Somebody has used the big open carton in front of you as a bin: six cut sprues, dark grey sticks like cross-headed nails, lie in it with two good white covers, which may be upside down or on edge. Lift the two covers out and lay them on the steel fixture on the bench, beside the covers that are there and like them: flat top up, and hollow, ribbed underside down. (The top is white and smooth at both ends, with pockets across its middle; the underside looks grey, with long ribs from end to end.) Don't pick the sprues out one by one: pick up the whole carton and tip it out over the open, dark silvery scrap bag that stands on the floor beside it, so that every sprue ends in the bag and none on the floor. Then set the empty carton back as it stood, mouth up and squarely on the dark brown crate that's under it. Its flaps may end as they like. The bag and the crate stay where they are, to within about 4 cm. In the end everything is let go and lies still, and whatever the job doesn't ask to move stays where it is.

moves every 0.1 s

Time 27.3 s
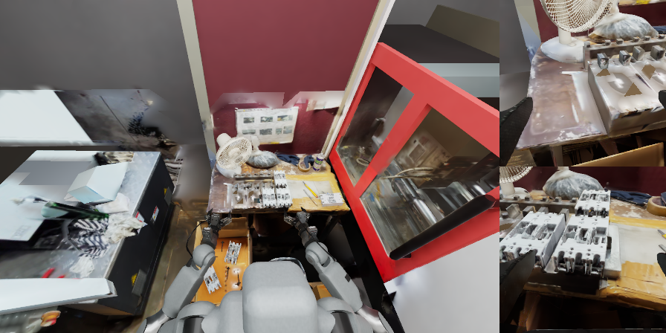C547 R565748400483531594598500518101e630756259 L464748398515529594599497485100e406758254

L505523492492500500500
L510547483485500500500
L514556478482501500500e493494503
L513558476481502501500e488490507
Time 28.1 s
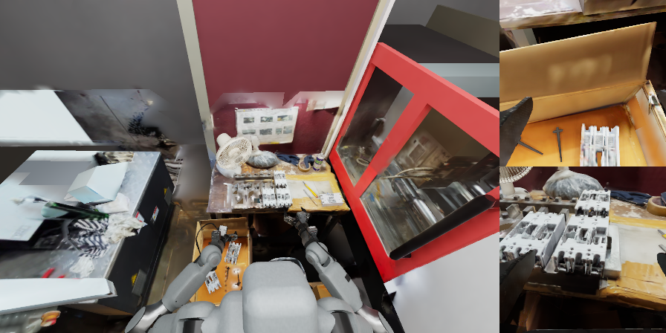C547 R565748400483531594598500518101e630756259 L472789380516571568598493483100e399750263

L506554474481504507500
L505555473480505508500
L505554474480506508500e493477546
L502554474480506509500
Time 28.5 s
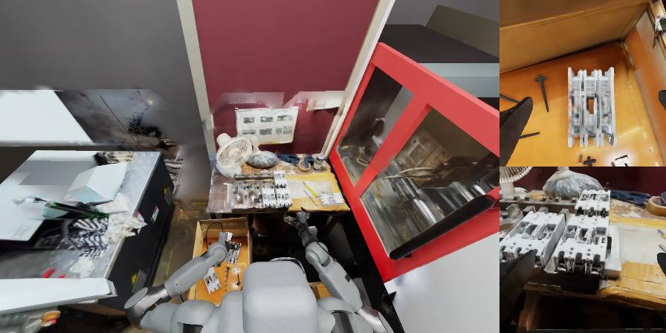C547 R565748400483531594598500518101e630756259 L476811368514589543597495478100e395742278

L500542480485504508500
L500530486489503506500
L501515493494502503500e501490519
L498505500e500493509
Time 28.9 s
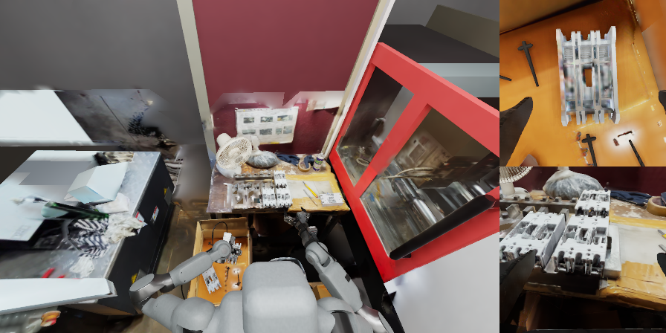C547 R565748400483531594598500518101e630756259 L476821363510595530597498475100e395738288

hold
hold
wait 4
L501519505501501500500
L502537511501503500500
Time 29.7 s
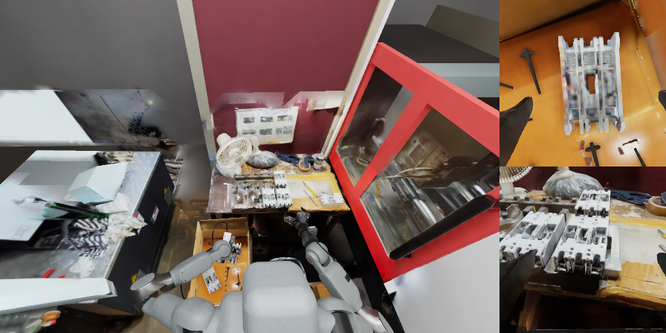C547 R565748400483531594598500518101e630756259 L476825366510594532596499473100e396739290

L502553509e513508515
L502556512e515507520
L500542511
L500528507
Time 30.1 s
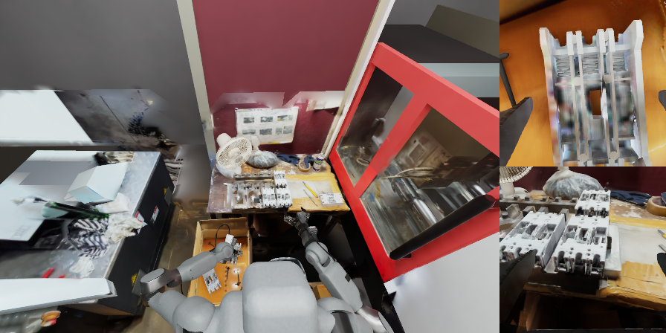C547 R565748400483531594598500518101e630756259 L477843370510595531596499472100e400742295

L500512504500500501460
L501504501500500501460e501496508
L501501500500500500460e500494507
L500500500500501500460
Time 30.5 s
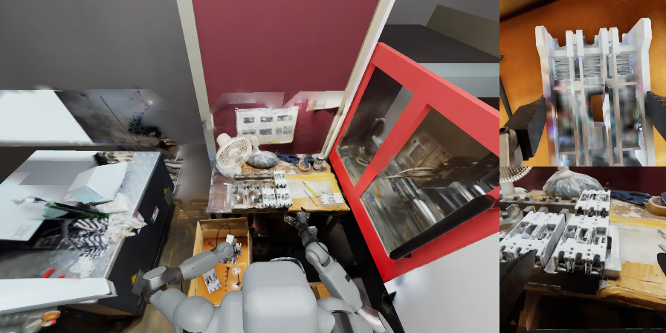C547 R565748400483531594598500518101e630756259 L477845370510595531596499472074e401741297

L499500500500500500460
L499500500500500500460
hold
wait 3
R490502498504499494500 L500482497
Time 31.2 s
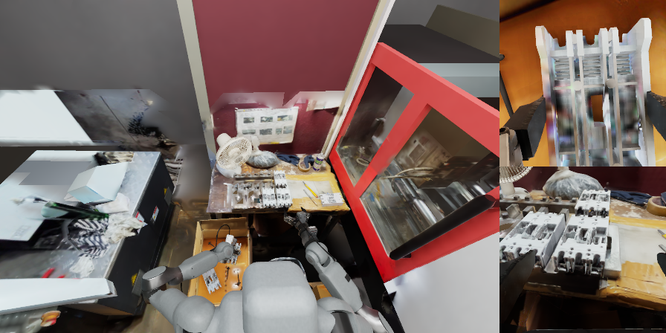C547 R565748400484529594598498518101e630755260 L477845370510595530596499472074e400740297

R480505496508497488500 L499464495
R468510492510495485500e514486506 L504445499501500496490
R466512491512494482500e513487509 L509438501501499492490e478464501
R465514489513493481500 L514442506501498484490e476461497
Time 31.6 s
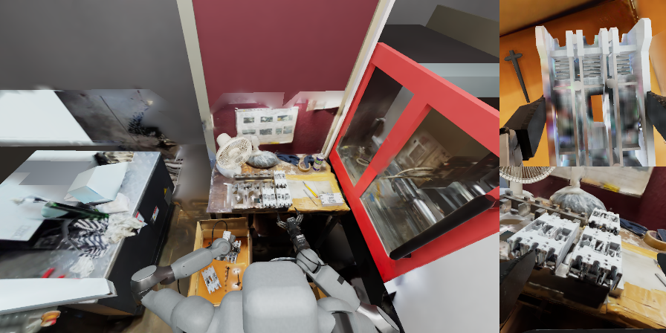C547 R554749397483515597594472521101e634752262 L479825368518594530596490474074e394732294

R467515489513493482500 L517448510502498479490
R469515489513493482500 L515455510500497478490
R470514489513493482500 L518456512500497477490
R472514489513493483500 L518457515500497477490
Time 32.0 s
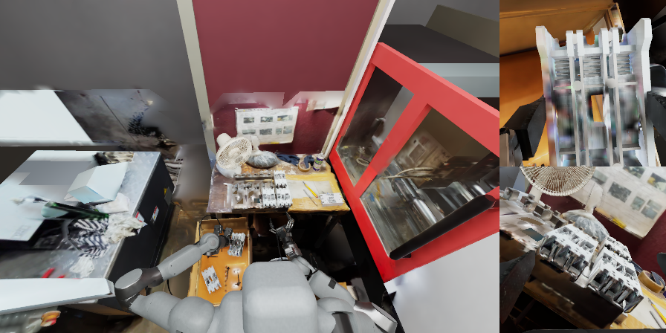C547 R542753392475498597581445520101e634751264 L487807372546583531588459477074e387722289

R473513489513493483500 L516459514500498477490e490482491
R475513488514493483500 L514460515499498477490e492484493
R476512488514492484500 L513461515499498478490
R477513488514492483500 L514460516499498477490
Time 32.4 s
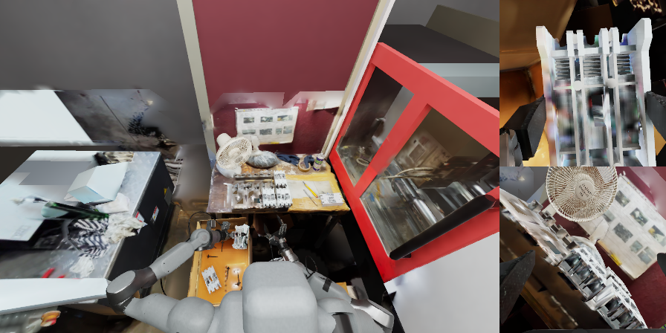C547 R531756387463484591564424513101e634751267 L494790377571562532570431479074e384718286

R478511487515492483500 L515458516499499477490
R479511487514491484500 L514458517499499477490
R480512487514491484500 L515456518499500477490
R482510487515491484500 L516454518498501477490
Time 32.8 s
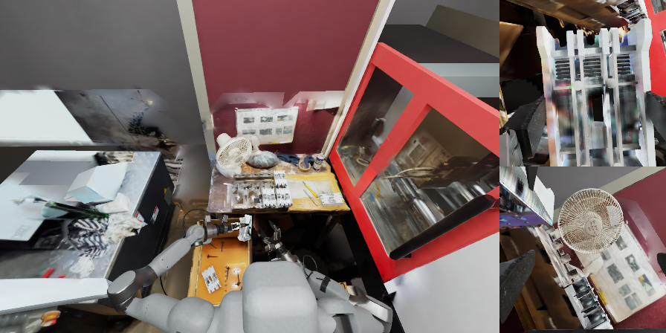C547 R522759380447474581544410501101e635750271 L500771383588535532543412480074e385719287

R482511486515490484500 L516452520498501477490
R484510486515490484500 L512462517499501482490e507503515
R484509486515490485500 L508473512500502488490e506499514
R488507490511492489500 L503488506500501495490
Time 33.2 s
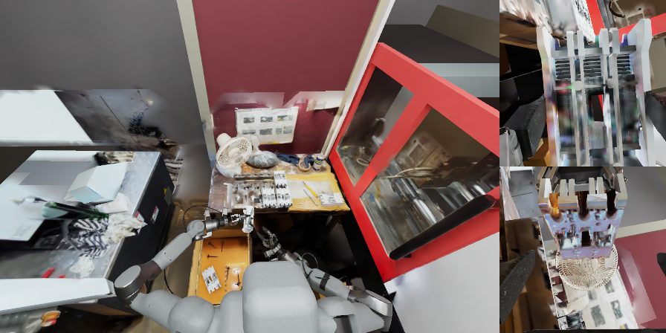C547 R515762374430471565526405485101e636748275 L504758389594515530522405480074e387721291

R493506494507494492500 L502495503
R497503497504497496500
hold
hold
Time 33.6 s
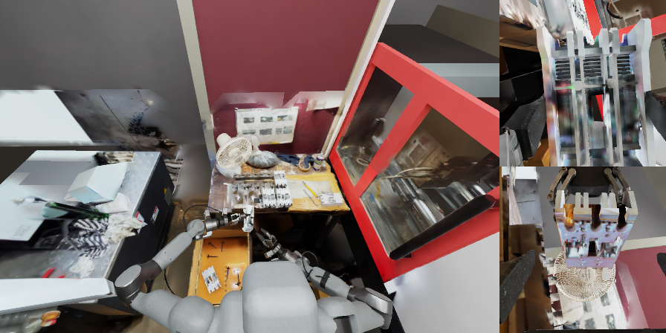C547 R514763373426471561522404481101e636748277 L504757389594514530521404480074e388721292

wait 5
R490496508
R480492516
R471487524
R468486529
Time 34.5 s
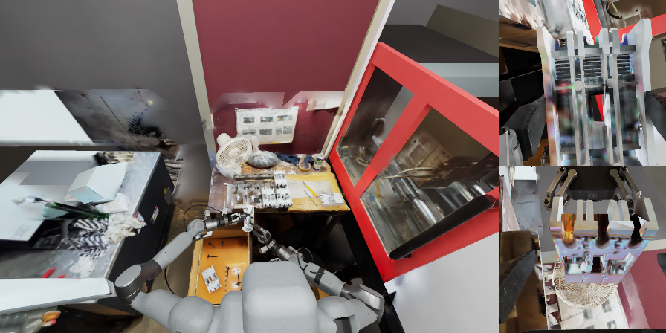C547 R505760379426471561522404481101e631752282 L505757389594514530521404480074e388721292

R475488523
R485492516
R494499508499500499460
R498500503499500500460
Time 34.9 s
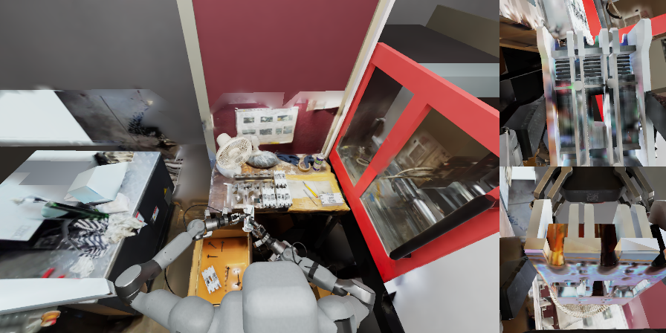C547 R499757385426471561522404481083e626755287 L505757389594514530521404480074e388721292

R500500500499500500460
R500500500500500500460
R500500500500500500460
R500500500500500500460
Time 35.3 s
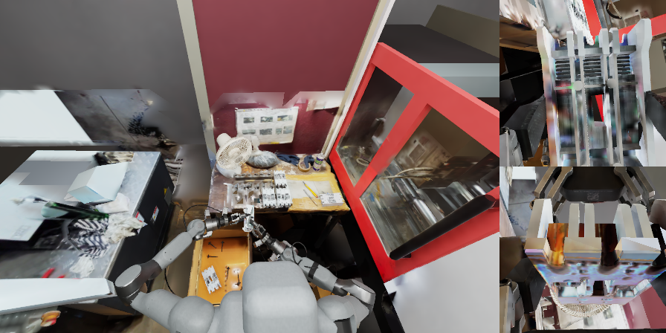C547 R499757385426471561522404482074e626755287 L505757389594514530521404480074e388721292

hold
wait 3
L500500500500500500527
L500500500500500500527
L500500500500500500525
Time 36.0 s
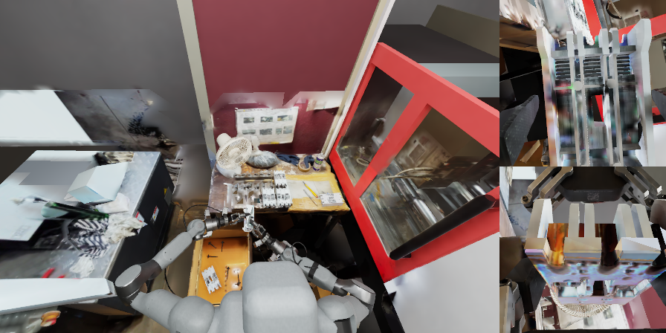C547 R499757385426471561522404482074e626755287 L505757389594514530521404480096e388721292

L500500500500500500509
hold
hold
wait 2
L488498496
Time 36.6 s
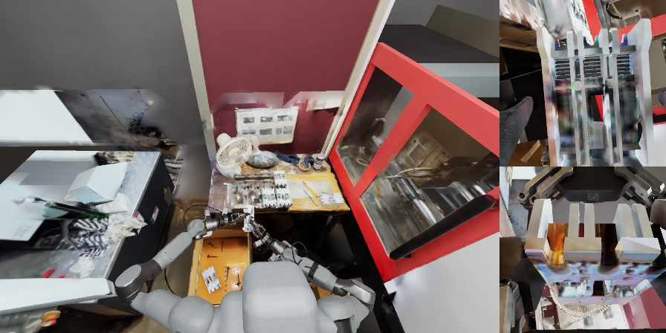C547 R499757385426471561522404482074e626755287 L504757389594514530520404480100e387720291

L477497493
R499500506500500495490 L459495490
R498500513499499490490 L450493487
R499495522499499483490 L452509484496501507500
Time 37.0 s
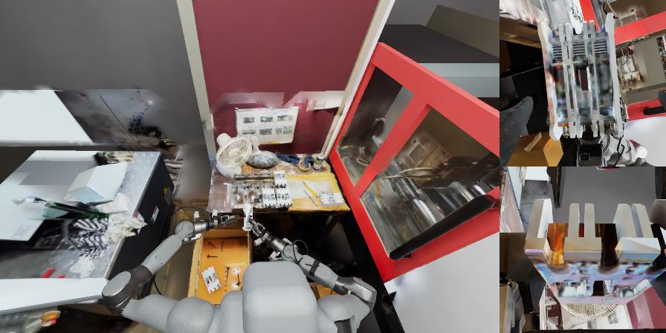C547 R498760388423481561511402484074e628752290 L489755384594516529522404480100e383713284

R499493527500499479490 L461526481492503513500
R500487527501499478490 L477536481490503518500e493457504
R500488526500499477490 L487542481489502521500
R501487524499500477490 L497543477490502521500
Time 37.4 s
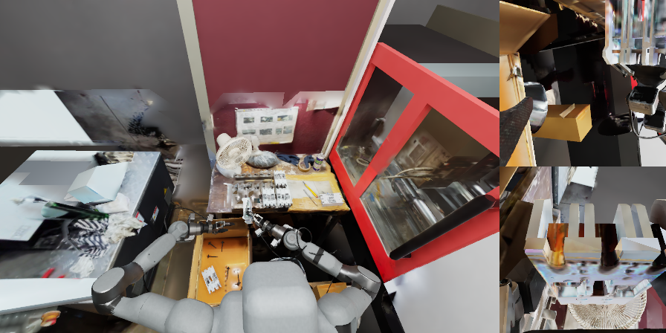C547 R498759399421509560478404485074e630744300 L480770376588542522545411494100e380700284

R502487523499500477490 L498543475490501521500
R502488521500500477490 L499541473491499521500
R503488521500500477490 L499539472492498521500
R502488519499500477490 L498537469492497521500
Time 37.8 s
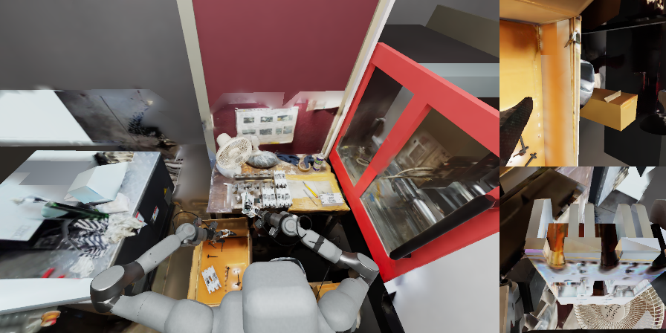C547 R499758407429537560446417487074e628736312 L478788367569570517570429507100e380697285

R504487519499501477490 L496537468493496521500
R505488519499502478490 L494535466495495521500
R506490519499502478490 L492534463496494521500
R507492518499502477490 L489531461497493520500
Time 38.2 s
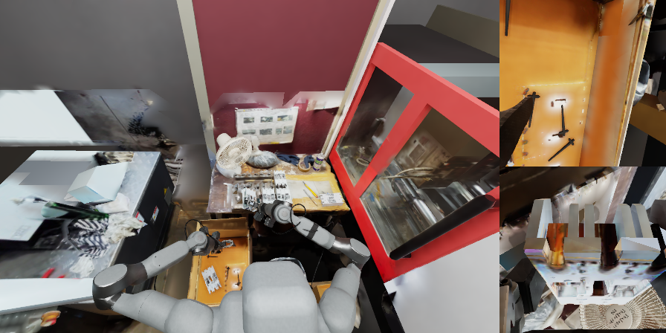C547 R502756414447559561421440490074e619727327 L473803356542589518587455520100e381697287

R508492518499502476490 L488529458498493519500
R508493517499502477490 L483528456499491520500
R509494517499503477490 L482526455500491519500
R511497517499503476490 L480523453502490518500
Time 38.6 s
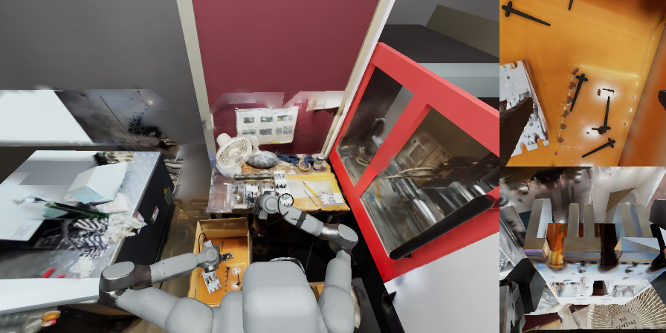C547 R506754420473574562405470493074e606716339 L465813342511597523592481534100e383700291

R511499516499503476490 L477521453503489518500
R512510517498504478490e469466522 L476519450504489517500
R512521517498504480490e470467518 L474517451505489517500
R512529514500503488490 L479514457502492513500
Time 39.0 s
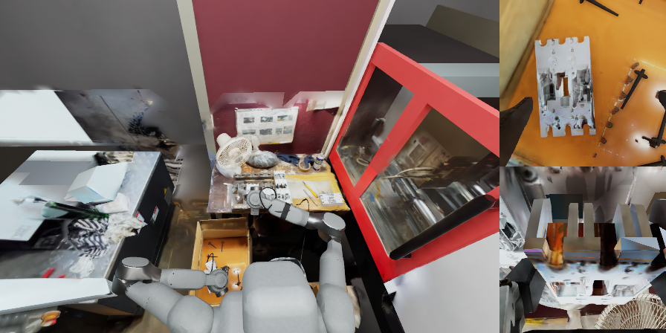C547 R509759426497579562400498497074e594706347 L454819327482593531587501549100e387708299

R506534509500501496490 L486510467501495509500e508525504
R503529504e500498500 L491505484501497505500e502517495
R502521501e500492501 L499504489
R502506502501500499515 L501500498
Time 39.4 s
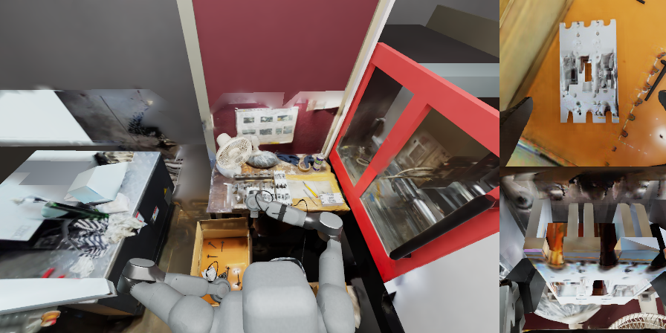C547 R510770427499579561400500498075e592705347 L451821321475592531585506552100e389714300

R502501501501501500515
R500499501500501500513
hold
hold
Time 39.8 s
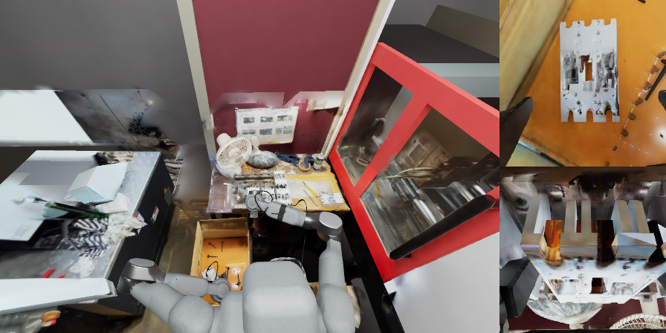C547 R510770428499579561400500498088e592705347 L451821320475592530585506552100e389714300

hold
hold
R501486494
R501474488
R498456482
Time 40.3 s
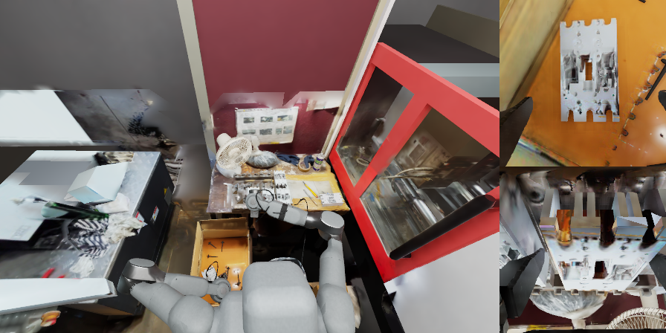C547 R511763424500580561400501499088e594701347 L451821320475592530585506552100e389714299

R497449477e510456499 Le497503492
R507464482e518457495 Le496504491
R522484490503499499500
R533502488
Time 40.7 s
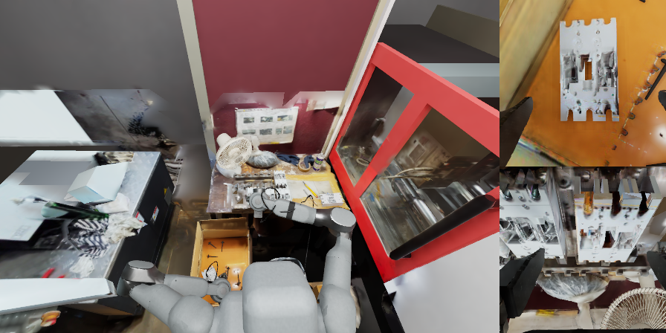C547 R516752418500579562400500499088e601690345 L451821320475592530585506552100e388715298

R533502486e533482483
R527501489e526477485
R521499493
R509501495 Le497503492
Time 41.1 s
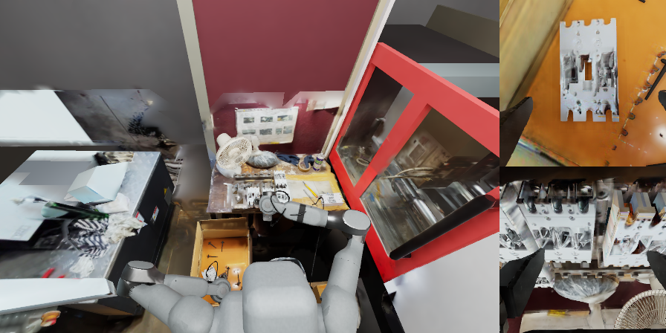C547 R526752415500578562400501499088e610685341 L451821320475592531585506552100e388716298

R503501498 Le497503493
hold
hold
hold
L495518505500501500500
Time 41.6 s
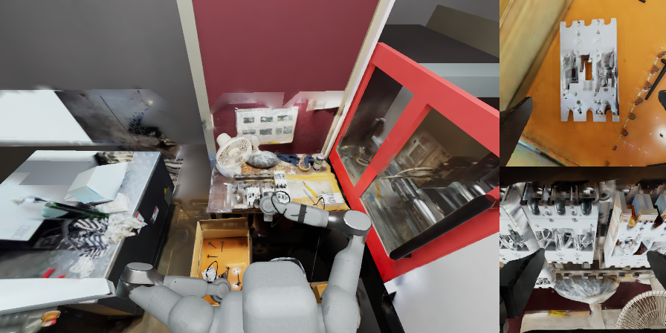C547 R527752414499579562400501498088e611685340 L451822321476592531585505552100e388717296

L490535510500502499500
L483548513
L480552514500501502500e503520491
L485540511e503520491
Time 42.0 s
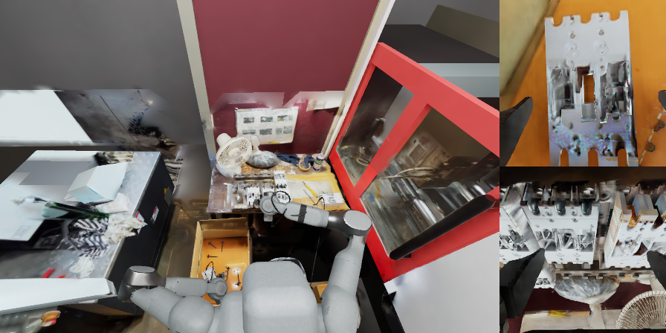C547 R527752414499579562400501498088e611685340 L446839326476592532587505550100e389721294

L489527507
L497513504500499500460
L498505502500499500460
L501501501500500500460
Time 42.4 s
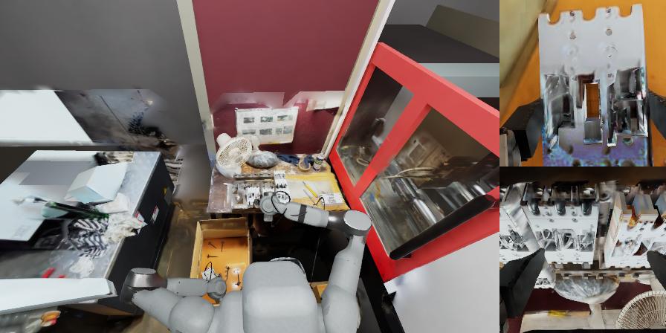C547 R527752414499579562400501498088e611685340 L445844327476592531586505550075e389724293

L500501500500500500460
L500501500500500500460
L499501500500500500460
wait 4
R500513479494502503500 L501488498
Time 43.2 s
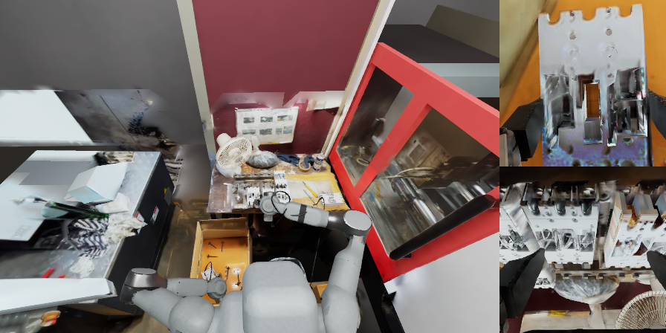C547 R527753413499580561400500499088e611685340 L444844327476592531586506551075e389723293

R501525459489504507500 L503475496
R500531450487504507500 L509456499
R499532450486503507500e512498491 L512444501501501498490
R495533450484502507473e509494493 L518442518503503497490e490482490
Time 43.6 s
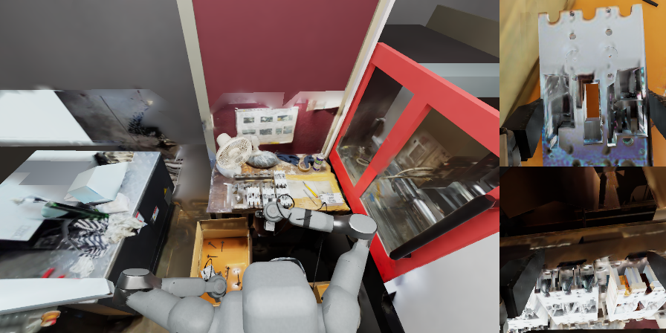C547 R527766393493590544401490505085e616688337 L447827326476592531587506550075e386717291

R498533453484502505473 L521447531503504497490e494486496
R494535454483502505480 L523450542503505496490
R491537453481501505494 L521452545503505497490
R488538455480499504500e494509505 L519452548504505498490
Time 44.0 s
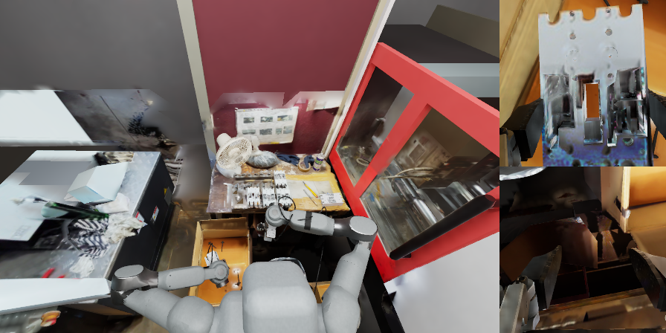C547 R524779374488597519401486509061e617691337 L454809340482592533590502544075e385712293

R486539459479499504500e489508508 L521454549504505498490
R484539463479497502500 L521455550504505498490
R483538467478496501500 L520455551504505498490
R478538472478495501500 L519456552503506499490e511479526
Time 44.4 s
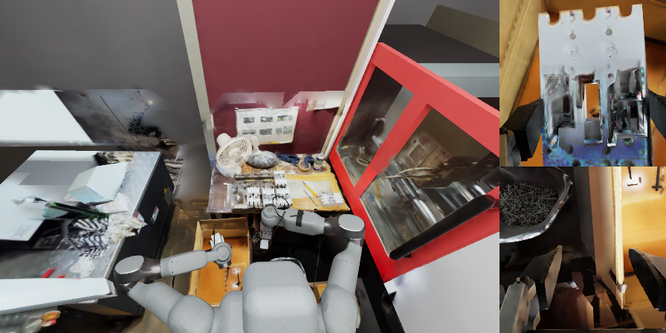C547 R517794358485598487401486508061e609697341 L462793357487592536593499536075e388708301

R478538478479494500500 L518457552503506499490e513476528
R475539482480493499500e448521522 L518457554503506500490
R473541485480492498500e437523520 L518459552502505500490
R481536492487494498500 L519459554503505500490
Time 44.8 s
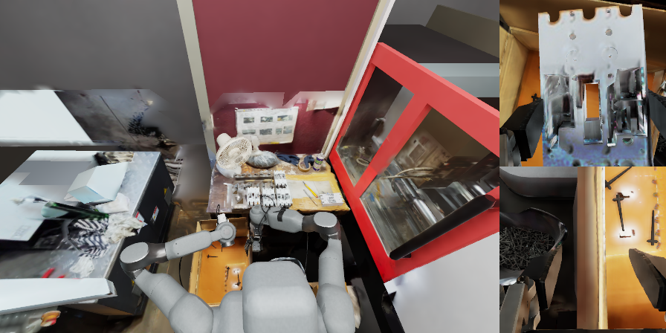C547 R507808349489591459401488499061e591705348 L469778376491592538596498528075e394700312

R489531496493497498500 L518460554502505501490e520475527
R497516498497499499500 L518462553501506501490e523473527
R498506498 L517463555502506501490
Re497494502 L516467555501506502490
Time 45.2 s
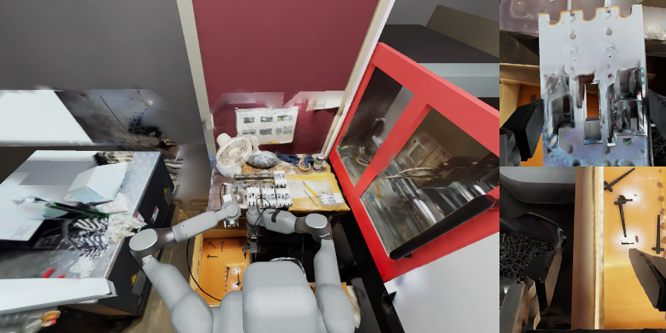C547 R505814348491589455401489498061e584710348 L476764396493592539598500518075e403692323

Re496493502 L519468556501506502490
L519472559500506502490
L519477559500506502490e539477525
L514498555500505502490e537484522
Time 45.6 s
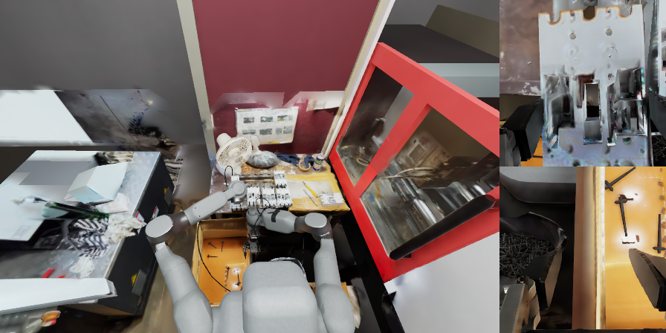C547 R505814348492589455401490498061e583709349 L484756419495592539600502507075e416686333

L508516550500504504490
L500533529499501503490
L499537511
L497530503
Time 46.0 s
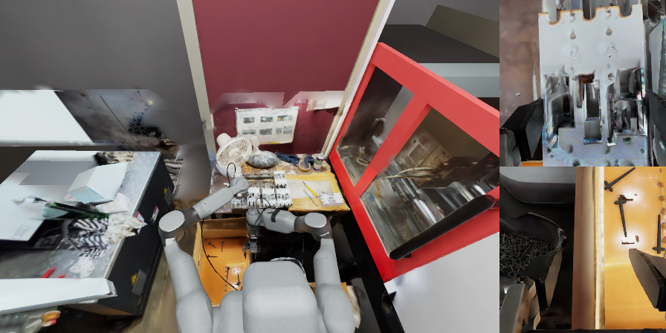C547 R505814348491589455401489498061e583708349 L485767429493592539600505505075e423688338

L500520501
L501508501500500500514e503497501
L500503500500500500514e502494501
L499499501500500501512
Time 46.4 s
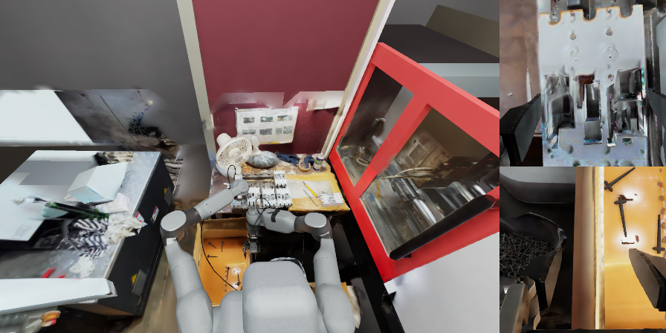C547 R505814348491589455401489498061e583708349 L485771429494592539600505505086e424689339

hold
hold
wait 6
L501485496
L502471492
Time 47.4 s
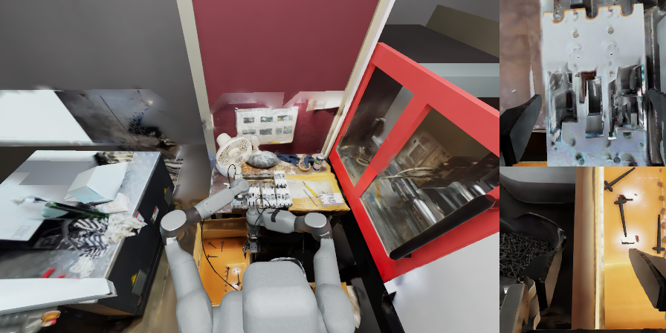C547 R505814348491589455401489498061e583708349 L485768428492592538600506505088e424687338

L504452489
L505443487
L487452482507501496500
L468467477511502494500
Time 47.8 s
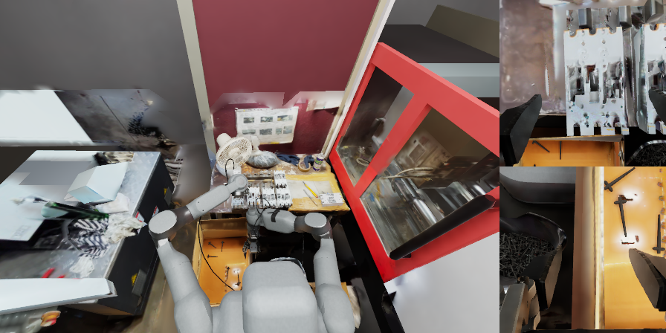C547 R505814348491589455401489498061e583708349 L481749422495590543600503505088e415680331

L450493471510504492500
L453505470510506491500e431514437
L449518469507505491460e438519431
L451525468506506491460
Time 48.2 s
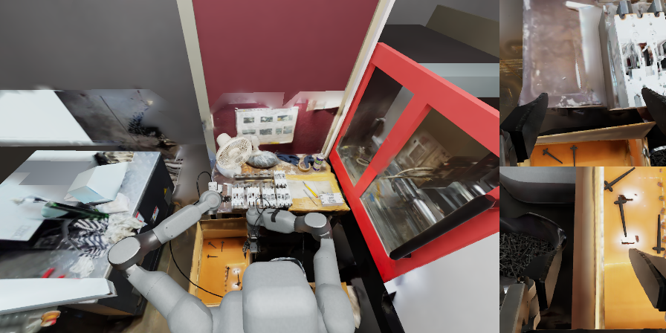C547 R505814348491589455401489498061e583708349 L461750412509582556600491497069e391685306

L451529468504506490460
L451532466501506490460
L453533467500506490460
L453534468499506490466
